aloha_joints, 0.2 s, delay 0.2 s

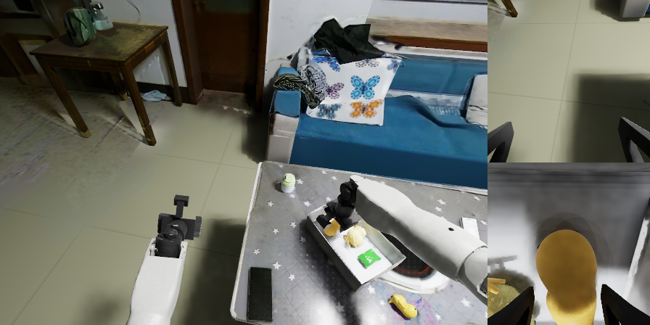R joints -41 -37 62 64 34 4 70, 621 -284 42, -2 0 -100, 89 46 -1, 55. L joints -5 8 -1 -97 -1 41 0, 596 275 116, 77 7 -64, -3 -99 -15, 89. Torso joints -205. Base. Camera 158 61 856, 69 1 -72, 1 -100 0
[-0.094, 0.142, -0.019, -1.689, -0.011, 0.719, 0.000, 0.99, -0.720, -0.653, 1.089, 1.113, 0.586, 0.076, 1.218, 0.61, -0.205, 0.000, 0.000, 0.000]

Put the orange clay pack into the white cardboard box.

[-0.094, 0.142, -0.019, -1.689, -0.011, 0.719, 0.000, 1.00, -0.709, -0.776, 0.997, 1.314, 0.495, -0.093, 1.307, 0.61, -0.205, 0.000, 0.000, 0.001]
